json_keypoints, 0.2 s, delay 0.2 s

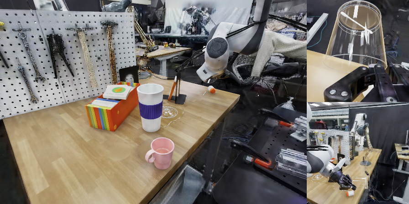R 477 -261 79, 30 -77 -56, -93 -37 1, 10. Camera 111 532 346, 67 -58 -46, -67 -75 -2
{"arm": {"points": [440.7, -168.4, 147.0, 490.4, -255.3, 79.2, 462.6, -266.3, 79.5]}}

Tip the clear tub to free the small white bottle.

{"arm": {"points": [434.4, -175.6, 212.8, 467.1, -234.0, 112.7, 448.2, -240.7, 112.4]}}
